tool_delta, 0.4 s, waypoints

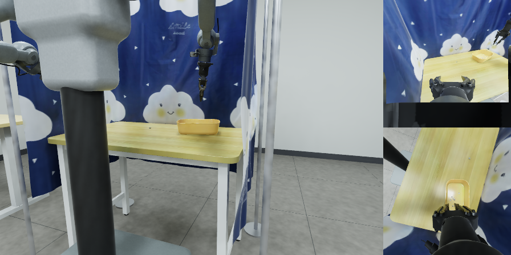R 49 71 1200, -9 99 13, 2 -13 99, 24. L -555 40 1145, 49 59 64, 80 0 -60, 89. Camera 265, 0 18 98, 100 1 0

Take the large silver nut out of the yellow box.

R481537605519505461499
